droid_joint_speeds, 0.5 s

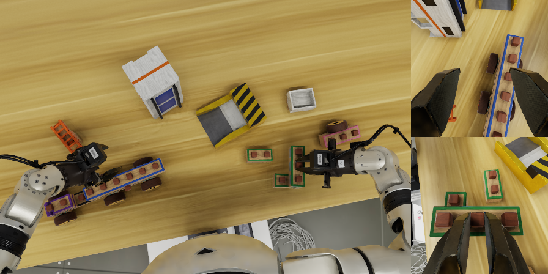R joints 9 -76 27 15 34 -26 62, 177 -241 108, 16 67 -73, 97 -23 0, 13. L joints -46 90 -72 -12 -56 12 -36, 261 171 162, 28 -57 -77, -91 -43 -1, 51. Camera 126 -11 894, 19 -4 -98, -18 -98 0

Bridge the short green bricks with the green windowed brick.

[-0.10, 0.05, 0.03, 0.01, -0.06, 0.01, 0.08, 1.00, 0.00, 0.00, 0.00, 0.00, 0.00, 0.00, 0.00, 0.36]
